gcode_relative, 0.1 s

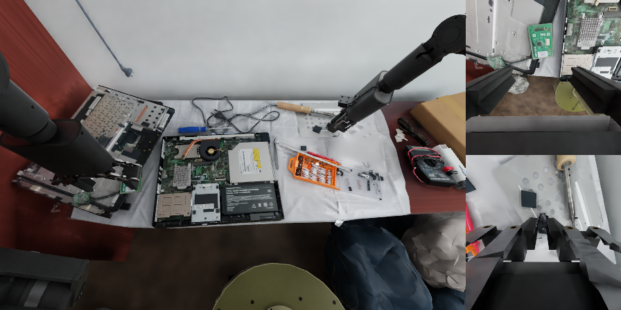R 621 -184 34, 19 8 -98, 85 -51 13, 15. L 404 423 131, -1 1 -100, 1 -100 -1, 78. Camera 240 184 555, 48 -5 -88, -6 -100 2

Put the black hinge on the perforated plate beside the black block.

T1 G91 G1 X0.1 Y-1.0 Z-2.8 A0.0 B0.0 C0.0 S0.0
